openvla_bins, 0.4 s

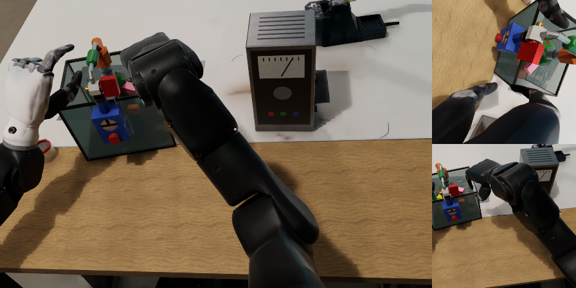R -123 -90 751, -20 43 88, -42 -85 32, 18, tips -19 79 180, -21 124 189, -26 87 129, -44 91 126, -64 96 121. L -244 -138 774, 68 -57 46, -2 -65 -76, 47, tips 10 90 158, 9 164 163, 19 114 109, 37 109 105, 54 114 103. Camera 710, -14 -63 -76

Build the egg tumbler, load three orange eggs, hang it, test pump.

132 141 134 164 132 92 34 128 128 128 128 127 128 128 128 128 128 128 128 128 128 128 128 128 128 128 128 128 169 128 128 128 128 128 128 128 128 128 128 128 128 128 128 128
